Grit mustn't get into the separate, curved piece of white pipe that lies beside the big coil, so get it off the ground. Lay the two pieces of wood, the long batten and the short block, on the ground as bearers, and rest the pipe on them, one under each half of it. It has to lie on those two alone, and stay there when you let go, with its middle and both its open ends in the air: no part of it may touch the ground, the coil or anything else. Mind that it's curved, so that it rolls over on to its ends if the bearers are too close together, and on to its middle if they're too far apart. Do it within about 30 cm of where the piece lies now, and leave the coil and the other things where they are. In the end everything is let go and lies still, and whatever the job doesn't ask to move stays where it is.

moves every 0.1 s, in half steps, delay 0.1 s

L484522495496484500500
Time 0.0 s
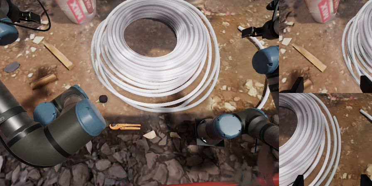C569 R627663378504588546600498495087 L378660395503588548600500494088

L465546490492468500500
L437582481484442499500
L423602478482428497500
L413618474478418493500
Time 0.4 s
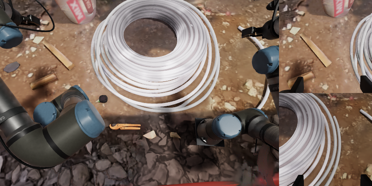C569 R627663378504588546600498495087 L371670393492591542599500517088

L411618474480418491500
L411618472479418489500
L411618472481416487500
L413620472483416485500
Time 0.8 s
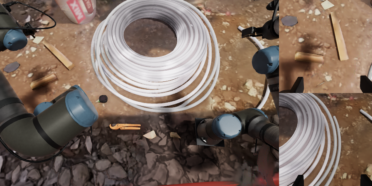C569 R627663378504588546600498495087 L355691388481596522577501564088

L411620472487416483500
L413620472489416481500
L413618472491416478500
L415618474495416478500
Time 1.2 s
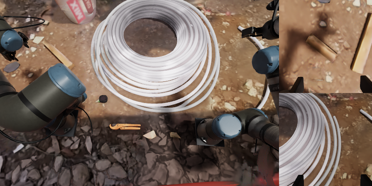C569 R627663378504588546600498495087 L339713383485599504535501594088

L415620474497416478500
L421624478501422480500
L427628480501428480500
L441636483503444484500
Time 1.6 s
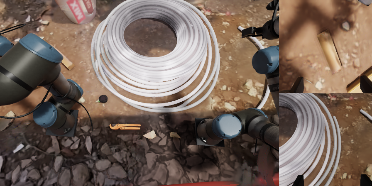C569 R627663378504588546600498495087 L324734379498600499485501599088

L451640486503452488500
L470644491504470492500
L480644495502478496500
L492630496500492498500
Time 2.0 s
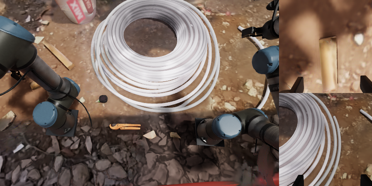C569 R627663378504588546600498495087 L316759376506600501459501591088

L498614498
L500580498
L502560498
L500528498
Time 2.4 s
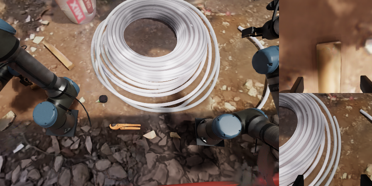C569 R627663378504588546600498495087 L315778376506600502456501590088

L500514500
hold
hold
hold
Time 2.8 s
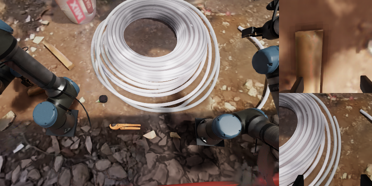C569 R627663378504588546600498495087 L315781376506600501456501590088

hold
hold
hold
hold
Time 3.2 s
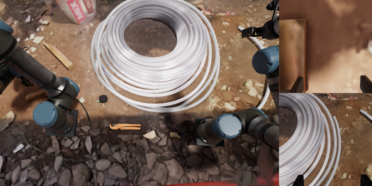C569 R627663378504588546600498495087 L315781376506600501456501590088

hold
L497500474502502496500
L494500450502504494500
L490502418504506490500
L488502411504508490500
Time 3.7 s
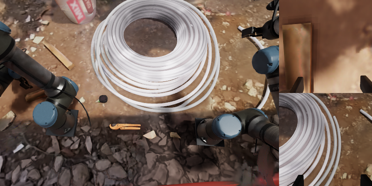C569 R627663378504588546600498495087 L314781371508600502458502591088

L487506409506508490500
L490510418504506490500
L499534446504504490500
L508556468504502490500
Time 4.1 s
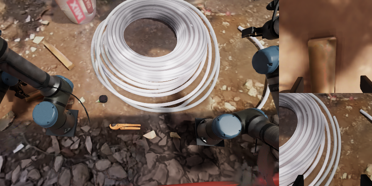C569 R627663378504588546600498495087 L312783356515599504462502592088

L515568489504502494500
L516564497502500496500
L512550503
L510540504500500496500
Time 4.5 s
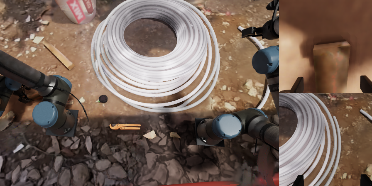C569 R627663378504588546600498495087 L314793353518598505462502593088

L506520502
L502508500
hold
hold
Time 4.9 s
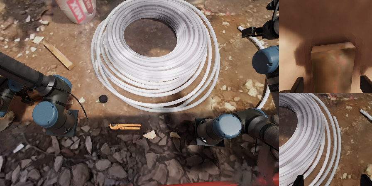C569 R627663378504588546600498495087 L315797353520598505463503593088

L500498500502500500460
L500498500502500500460
L502498500502500500460
L502498500500500500460
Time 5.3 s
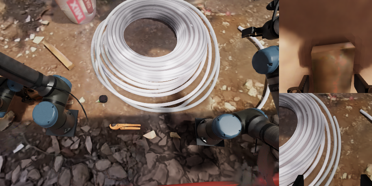C569 R627663378504588546600498495087 L315797353520598506463502593065

L502498500500500500460
L500498500500500500460
L500500500500500500460
L500500500500500500460
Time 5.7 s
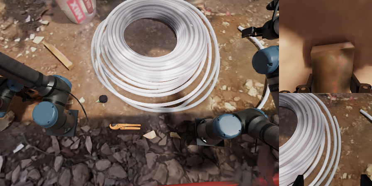C569 R627663378504588546600498495087 L315797353520598506463502593056

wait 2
R478512501494512500500 L500470502
R456524502488524503500 L500440502
R418544506476542505500 L519396517
R400552507472554507500 L536378532
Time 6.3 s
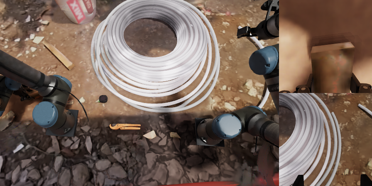C569 R622665378508591541599498486087 L316790353520598506463502593056

R380562508469562512500 L565376559
R378562508469564514500 L580392570
R376564508469564518500 L596412585500502500490
R376564508471564519500 L601424589
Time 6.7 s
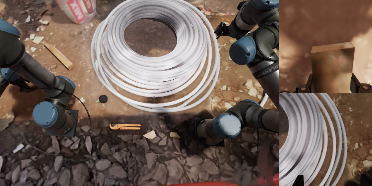C569 R601676380512597519587499450087 L327770363520598506463502593056

R376564508475564523500 L605430593500504500490
R374564510477564527500 L605430593
R376562510481562529500 L605428593
R380560508483560529500 L605430593502502500490
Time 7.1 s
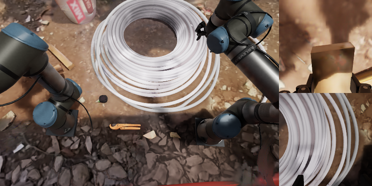C569 R579688382501600500560500420087 L346757380520598505464503593056

R396554507487552525500 L608430589
R410548506489546523500 L610432587
R436534505493534516500 L622438572500502500490
R452526502495524512500 L631444560
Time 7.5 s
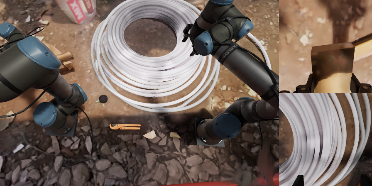C569 R561697383484599495532500405087 L365744396520598505465502594056

R476512501498512506500 L644456533500504500490
R490508500 L649464517
L654476492
L655484480500502500490
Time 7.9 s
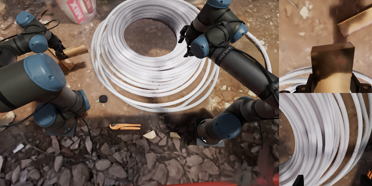C569 R557699383480598495524500403087 L391737401520598505467502594056

L653488472
L653490472502504500490
L653488472
L655490472502504500490
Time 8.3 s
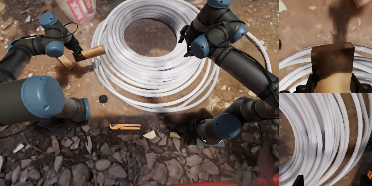C569 R557700383480598495524500403087 L418734397520598505469501595056

L653488472
L653490472500504500490
L653488472
L653488472
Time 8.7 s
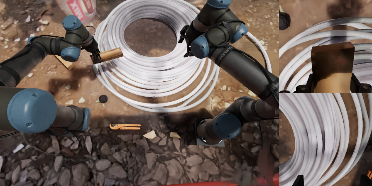C569 R557700383480598495524500403087 L446732392520598505470501596056

L653488474500502500490
L653490474
L653490472500504500490
L653490472
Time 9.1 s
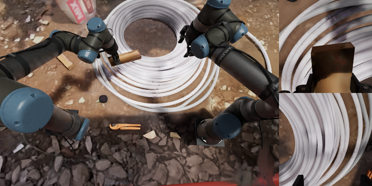C569 R557700383480598495524500403087 L474730387520598505472501596056

L653488472502504500490
L653490472
L651490473
L651490473500502500490
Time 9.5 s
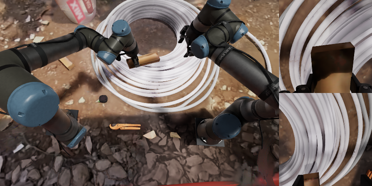C569 R557700383480598495524500403087 L501728382520598505474500596056

L633492475
L615494478
L583496486500502500490
L568496489
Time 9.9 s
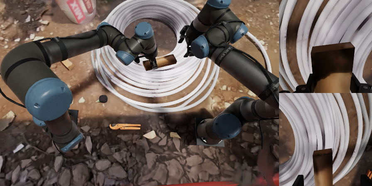C569 R557700383480598495524500403087 L524727378520598505475500597056

L534498494
L516500497
hold
hold
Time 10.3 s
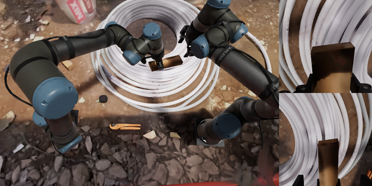C569 R557700383480598495524500403087 L530726377521598505475500597056

R494528498
R486554499
R480588497498500502500
R476598497
R478598497
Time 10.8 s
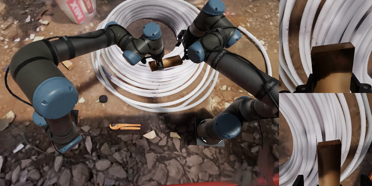C569 R554710383479598495524500403087 L530726377521598505475500597056

R480588497500498500500
R486566499
R490552498
R494524500
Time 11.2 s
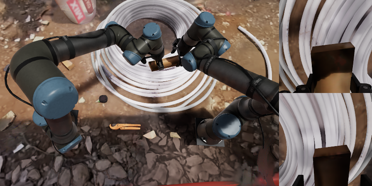C569 R551724383479598495525500403087 L530726377520598505475500597056

R498512500
hold
hold
R500500500500500500460
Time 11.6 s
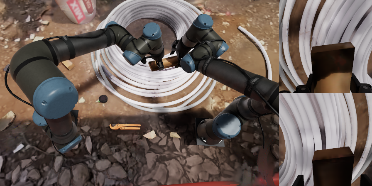C569 R551726383479598495525500403087 L530726377520598505475500597056

R500500500500500500460
R498500500500500502460
R498500500500500502460
R500498500500500500460
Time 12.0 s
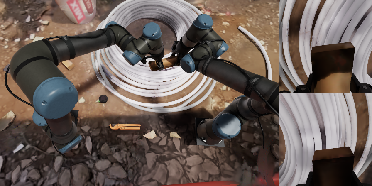C569 R551726383478598495525500403056 L530726377520598505475500597056

R500498500500500500460
R500498500500500500460
R500498500500500500460
hold
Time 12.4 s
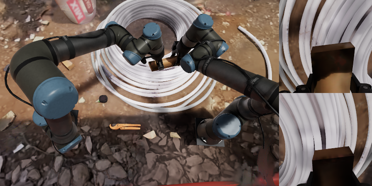C569 R551726383479598494525500403054 L531726377520598505475500597056

hold
L498500500500500500532
L498500500500500500532
L494470498500500500532
L488440497500500500526
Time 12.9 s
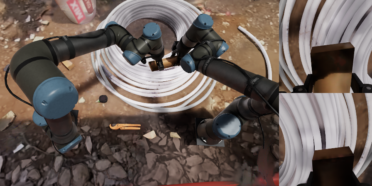C569 R551726382479598494525500403054 L530726377520598505475500597068

R500498500 L492410498500500500514
L496406500
R520500501500504500490 L481426511500504500500
R540504502500508500490 L457452520500508500500
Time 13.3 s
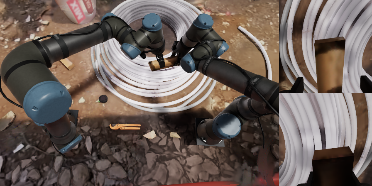C569 R551726383479598495525500403054 L529712377520598505476500597088

R578508502500516500490 L412490536500514502500
R598512501500518500490 L382512544500518502500
R618514502498522500490 L358530551500520502500
R620514502498522500490 L360532551500520500500
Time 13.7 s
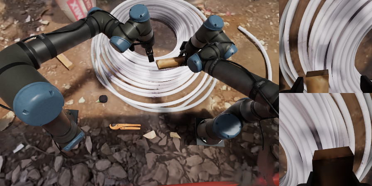C569 R564727383478598497516500401054 L513710383520598503484500599088

R624514502498522500490 L360534551502520500500
R624514500500522500490 L360536551502520502500
R624514502500522500490 L360536551502520502500
R622514502500524500490 L360536551500520502500
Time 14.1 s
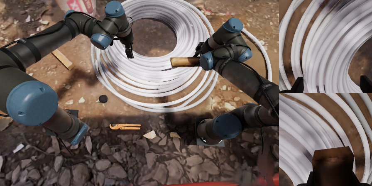C569 R586729384478598499502500400054 L488716393519598502497499600088

R622514502500522500490 L360536551500520500500
R622516500498522500490 L360536551500520500500
R622516500498522500490 L360536551500520500500
R622516502498524502490 L358536549500522502500
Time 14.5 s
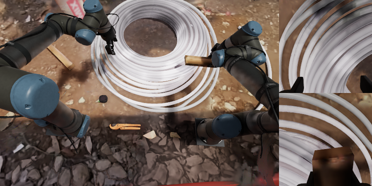C569 R609731384478598502488499401054 L463723402519598500509498600088

R622514498500524502490 L358538551502522502500
R622514496500524500490 L358540549502520502500
R617512482500522500490 L360540551500520500500
R615512472500522500490 L360538551500520502500
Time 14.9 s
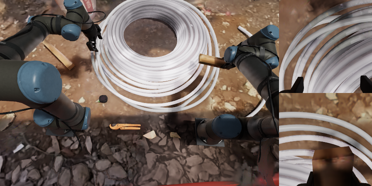C569 R630734384478597505473499404054 L437729412518598499523497597088

R598512459500520500490 L360538551500520502500
R582512454500518500490 L360538551502520502500
R562512449498516500490 L360542551502520500500
R551510447500514500490 L360544551502520500500
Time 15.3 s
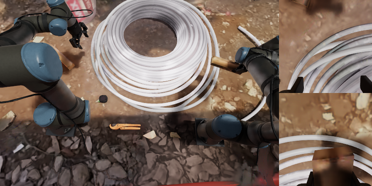C569 R648736377479597508462499408054 L412736421517599497535497594088

R553518437500514500490 L360548551500520500500
R562528425500516500490 L362548553500520502500
R572544416498518500490 L364552551500520502500
R570552414498520502490 L364554551502520502500
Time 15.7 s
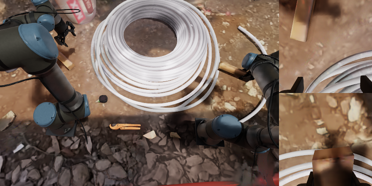C569 R658739365480597510453499412054 L387745430516599495546497589088

R570564416500518500490 L364556549502520500500
R566568419500518502490 L364556551502520500500
R562576423500516500490 L364556549500518500500
R562578425498518502490 L364556551500520500500
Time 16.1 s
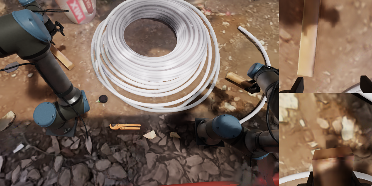C569 R671750351481597512443499418054 L363754439515599495557496582088

R555582431500516500490 L368560549502518500500
R551582437498514500490 L372566546502520500500
R534578454500508500490 L396572537502514500500
R524572467498506502490 L415576530500512500500
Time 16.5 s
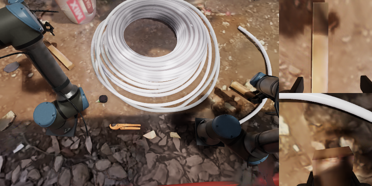C569 R681764339482597513436499423054 L339765448514599494566495575088

R509556484 L457566514
R502544492 L478556507
R498522498 L498530500
R496512496 L500516498
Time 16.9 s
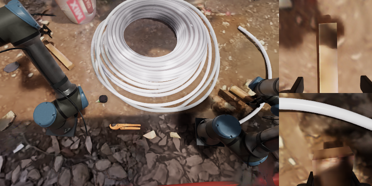C569 R683773337482597513434498425054 L331776451514599494569495572088

R498502498
R498502498
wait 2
R498528498 L515518485487502489500
R498552498 L531536470477502475500
R498576496 L544558460470502467500
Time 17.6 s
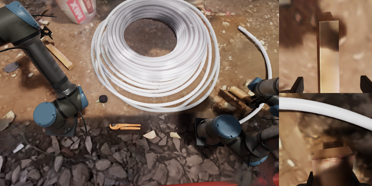C569 R683776336482597513434498425054 L333779449517598490569495572088

R498578498 L548566458472500467500
R498574498502500502490 L542566464479500477500
R498566498 L537560470485500483500
R498550498 L525546479492500490500
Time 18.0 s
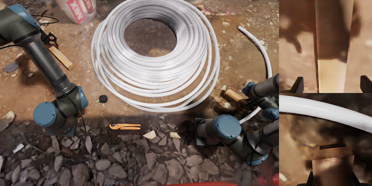C569 R683789336481597514434498425054 L340790442534591475569495573088

R500540498 L523536483494500492500
R500520500 L512518491
R500508500 L508508496
hold
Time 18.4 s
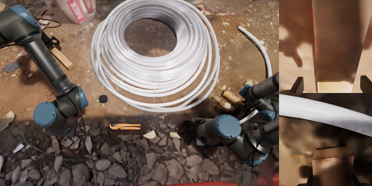C569 R683796336481597514434498425054 L343795440537588471568494573088

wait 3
R500502500
R500504500
R500506500
R500506500
R500506500
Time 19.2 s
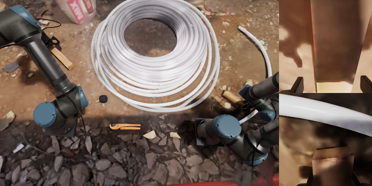C569 R683796336481597514434498425054 L344795440538588471568494573088

R500506500
R500506500
R500504500
R500504500
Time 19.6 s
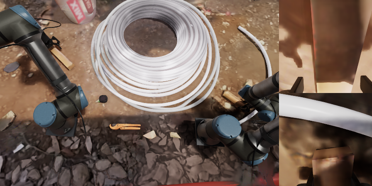C569 R683797336481597514434498425054 L344795440538588471568494573088

R500506500
R500508500
R500508500
R500500500
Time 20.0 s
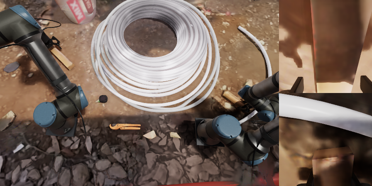C569 R683798336481597514434498425055 L344795440538588471568494573088

R500500500
R500498500
hold
hold
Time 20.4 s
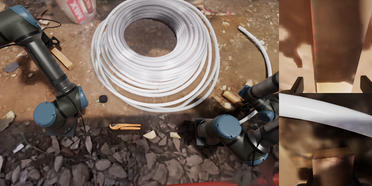C569 R683798336481597514434498425054 L344795440538588471568494573088

R502498500500500500533 L500500500500500500460
R502498500500500500533 L500500500500500500460
R506470498500500500533 L500498500500500500460
R508444494500500500527 L500498500500500500460
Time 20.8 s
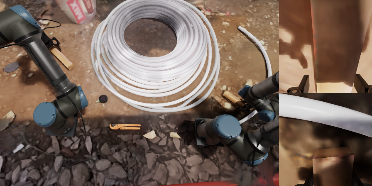C569 R683797336481597514434498425066 L344795440538588471568494573065

R508398496500500500515 L500498500500500500460
R504378496 L500498500500500500460
R500374502 L498498500500502500460
R496390504 L498498500500502500460
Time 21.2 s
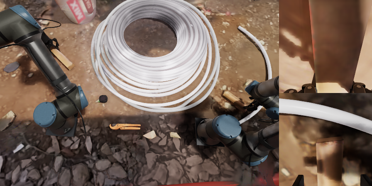C569 R684780335480597514434497425087 L344795440538588471568494573043

R494420506 L498498502500500500460
R496440504
R498472502
R500488500
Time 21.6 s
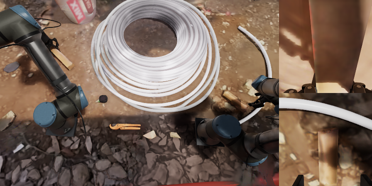C569 R683766336481597514434498425087 L344795440538588471568494573043

hold
hold
R500482500 L500470498
R500464500 L500440498
R494430506 L506390500
